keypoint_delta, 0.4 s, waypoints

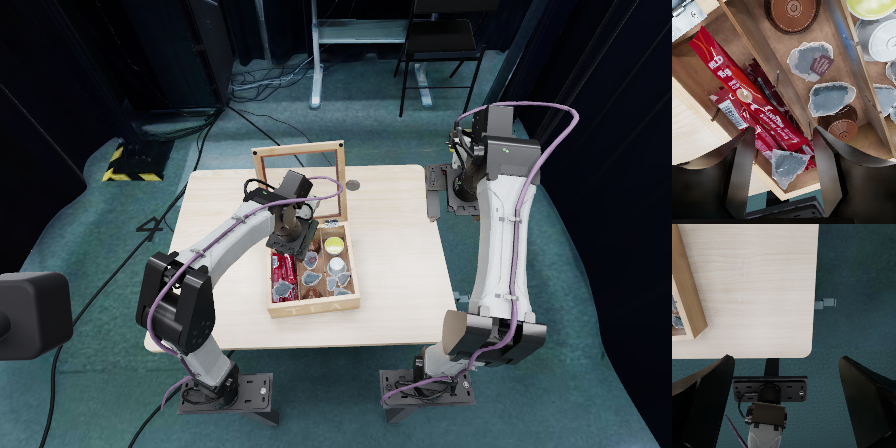R 234 586 416, 0 90 43, 100 -1 2, 86. L -119 774 432, 10 96 27, 92 2 -39, 48. Camera 884, -1 83 56, 100 1 0

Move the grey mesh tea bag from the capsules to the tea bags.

R500500500495500499504500500 L508496496503499417570503497
